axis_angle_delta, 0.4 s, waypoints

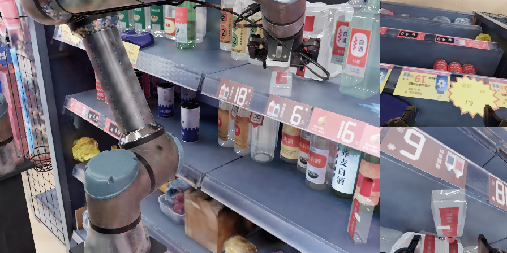R 350 -492 705, 67 32 -67, -42 91 1, 74. L 368 361 730, 50 -2 -87, 0 100 -3, 88. Camera -454 -932 947, 68 61 -40, 67 -75 0

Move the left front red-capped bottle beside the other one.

right position: 4.1 2.5 -4.3; rotation: -0.40 0.76 0.51 7.1; gripper: 7.4
